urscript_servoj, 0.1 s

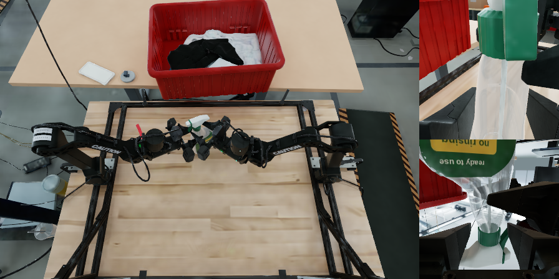R joints -4 110 58 49 30 0, 130 57 209, 57 82 -5, -82 57 -1, 51. L joints 12 88 30 46 -17 -4, 134 61 163, 48 -85 -20, -87 -49 0, 39. Camera -252 19 926, 43 -1 -90, -1 -100 0
servoj([-0.0767, 1.9165, 1.0168, 0.8527, 0.5300, 0.0085]) # right
rq_move(92) # right
servoj([0.2089, 1.5325, 0.5182, 0.8033, -0.3034, -0.0627]) # left
rq_move(131) # left

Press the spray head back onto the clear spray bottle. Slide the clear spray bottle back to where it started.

servoj([-0.0769, 1.9176, 1.0142, 0.8847, 0.5291, 0.0073]) # right
rq_move(82) # right
rq_move(255) # left
